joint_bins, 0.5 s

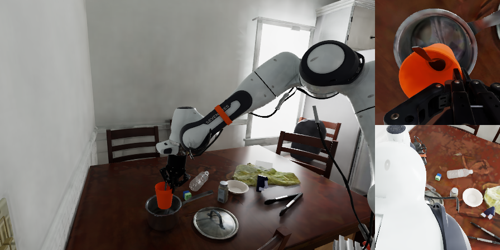R joints -31 29 36 -110 -18 141 -94, 651 44 163, 10 6 -99, -95 -31 -11, 6. Camera 182 574 601, 59 -78 -22, -79 -61 3

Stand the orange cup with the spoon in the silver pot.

137 141 117 129 120 141 132 1
